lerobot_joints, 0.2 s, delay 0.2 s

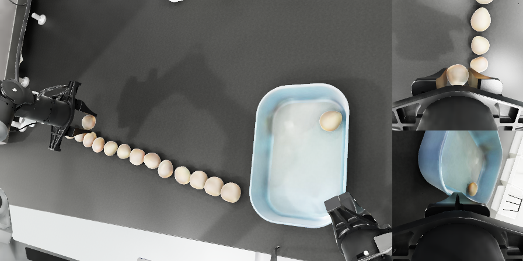R joints 64 78 -11 54 -32 62, 204 -107 70, 70 41 -59, 50 32 81, 0. L joints 29 112 -84 1 65 -49, 338 493 74, 4 2 -100, -98 22 -3, 35. Camera 172 -218 693, 19 53 -83, 12 -85 -52
{"right_j1.pos": 64.0, "right_j2.pos": 77.8, "right_j3.pos": -10.6, "right_j4.pos": 54.0, "right_j5.pos": -32.4, "right_j6.pos": 62.0, "right_grip.pos": 0, "left_j1.pos": 29.1, "left_j2.pos": 112.2, "left_j3.pos": -84.3, "left_j4.pos": 1.2, "left_j5.pos": 65.3, "left_j6.pos": -48.7, "left_grip.pos": 41}

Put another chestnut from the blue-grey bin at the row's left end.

{"right_j1.pos": 64.0, "right_j2.pos": 77.8, "right_j3.pos": -10.6, "right_j4.pos": 54.0, "right_j5.pos": -32.4, "right_j6.pos": 62.0, "right_grip.pos": 0, "left_j1.pos": 36.8, "left_j2.pos": 118.3, "left_j3.pos": -94.6, "left_j4.pos": 1.6, "left_j5.pos": 66.3, "left_j6.pos": -40.2, "left_grip.pos": 20}
